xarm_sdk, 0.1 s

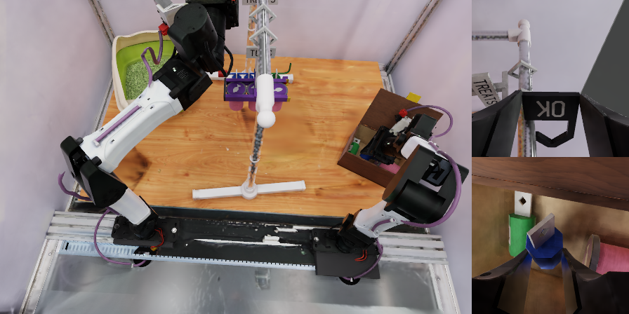R 299 -410 52, 57 9 -82, -29 -91 -30, 31. L 398 69 561, 97 3 23, -23 9 97, 67. Camera -193 27 921, 46 2 -89, 6 -100 1
right.set_servo_cartesian([298.5, -410.4, 52.4, -159.7, -29.4, -28.0])
right.set_gripper_position(305)
left.set_servo_cartesian([397.7, 68.5, 560.8, 76.5, 5.6, 90.5])
left.set_gripper_position(656)

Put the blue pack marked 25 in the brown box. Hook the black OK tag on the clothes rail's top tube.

right.set_servo_cartesian([294.7, -408.6, 50.6, -159.6, -28.4, -28.0])
right.set_gripper_position(154)
left.set_servo_cartesian([389.8, 76.5, 582.3, 73.4, 9.1, 90.5])
left.set_gripper_position(501)
